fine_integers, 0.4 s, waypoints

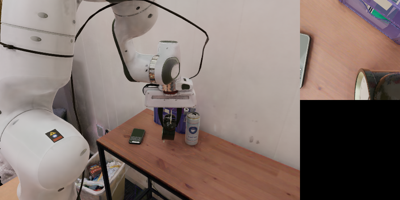R 523 42 115, -1 0 -100, 57 -82 0, 50. Camera -120 -385 653, 68 56 -48, 62 -78 -3
52271,4225,11541,30002,9314,-176,4990

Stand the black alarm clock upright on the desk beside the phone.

47776,-6669,11770,27296,15649,-53,3964
